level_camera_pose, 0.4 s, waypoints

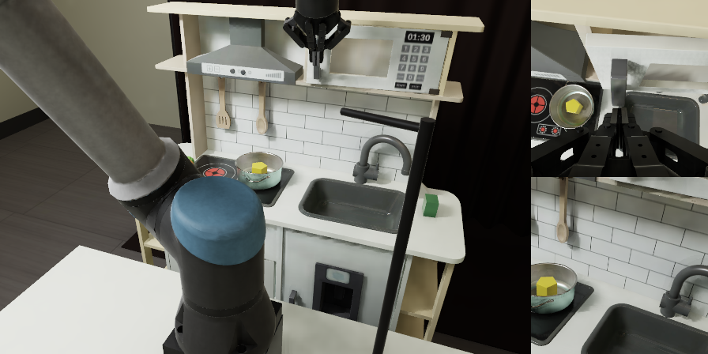R 102 186 819, 10 89 44, 97 0 -23, 1. Camera 520, 0 49 87, 100 -1 0
R526547455510589544597500477001

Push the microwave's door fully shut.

R526547457509589545598500479000
